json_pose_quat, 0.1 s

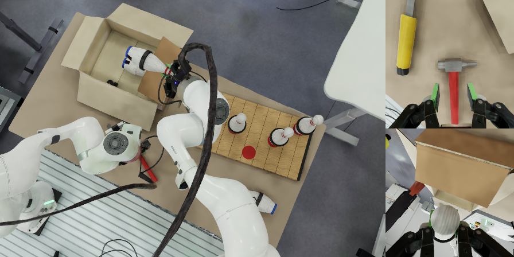R 663 65 251, 32 66 -67, -91 2 -42, 26. L 360 69 36, 0 0 -100, 87 -50 0, 46. Camera 372 -188 1262, 15 9 -99, 44 -90 -1
{"right": {"position": [0.663, 0.065, 0.251], "rotation": [0.390, -0.693, 0.598, 0.103], "gripper": 0.026}, "left": {"position": [0.360, 0.069, 0.036], "rotation": [0.001, 0.866, 0.501, -0.002], "gripper": 0.046}}

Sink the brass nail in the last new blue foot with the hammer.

{"right": {"gripper": 0.000}, "left": {"position": [0.360, 0.069, 0.026], "rotation": [0.002, 0.865, 0.501, -0.002]}}
